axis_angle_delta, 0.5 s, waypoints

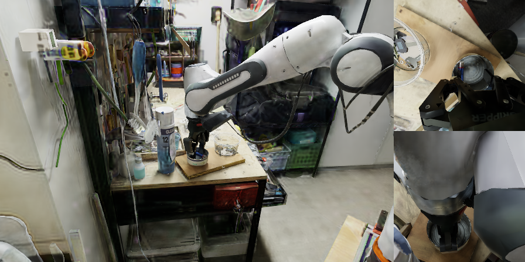R 644 64 64, -2 0 -100, -16 99 0, 55. Camera 85 634 561, 63 -64 -44, -71 -71 1

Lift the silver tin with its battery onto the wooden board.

position: 0.8 0.2 -1.7; rotation: 0.31 -0.57 0.76 1.3; gripper: 6.3
